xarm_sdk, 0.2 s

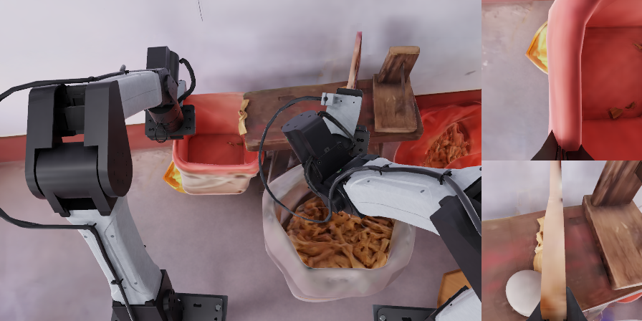R 358 -84 482, 81 -24 -54, -20 -97 12, 7. L 383 276 392, 14 15 -98, 11 -99 -13, 2. Camera 3 6 1135, 39 14 -91, 6 -99 -13
right.set_servo_cartesian([358.3, -84.1, 482.1, 167.6, -56.6, -1.5])
right.set_gripper_position(60)
left.set_servo_cartesian([383.1, 276.1, 391.6, -172.3, -8.6, 5.2])
left.set_gripper_position(19)

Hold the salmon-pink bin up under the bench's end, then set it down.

right.set_servo_cartesian([364.1, -45.0, 482.2, 178.8, -55.7, -8.3])
right.set_gripper_position(0)
left.set_gripper_position(0)
